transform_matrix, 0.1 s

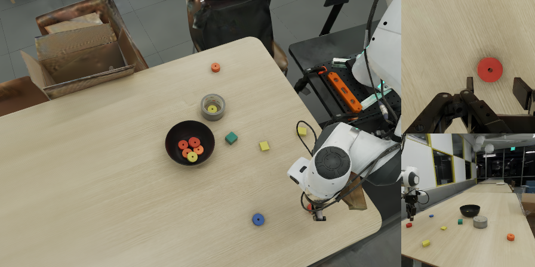R 446 398 56, -21 8 -97, 31 95 1, 50. Camera 838 505 958, -12 -44 -89, -96 29 -1
matrix: -0.926 0.313 -0.210 0.446 0.302 0.950 0.082 0.398 0.225 0.012 -0.974 0.056; gripper: 0.050

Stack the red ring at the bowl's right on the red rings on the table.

matrix: -0.959 0.190 -0.208 0.472 0.183 0.982 0.052 0.362 0.214 0.012 -0.977 0.070
